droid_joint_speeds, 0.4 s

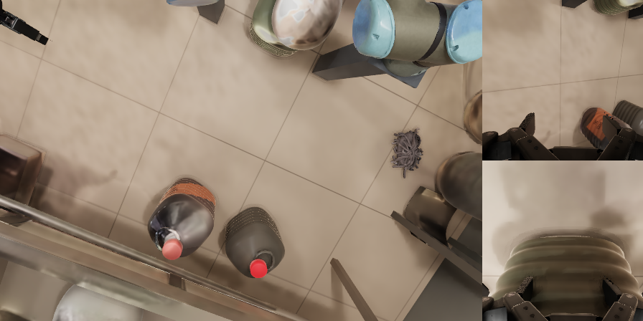R joints 109 13 84 -152 -76 198, 213 -15 117, -60 5 -80, -5 -100 -2, 88. L joints 206 -59 114 -129 -71 -65, -402 621 637, -18 -41 -89, 1 -91 42, 87. Camera -314 85 1531, -18 -14 -97, 43 -90 5

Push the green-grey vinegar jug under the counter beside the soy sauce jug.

[0.03, 0.00, 0.03, -0.04, -0.01, 0.03, 0.00, 0.00, 0.00, 0.00, 0.00, 0.00, 0.00, 0.01]
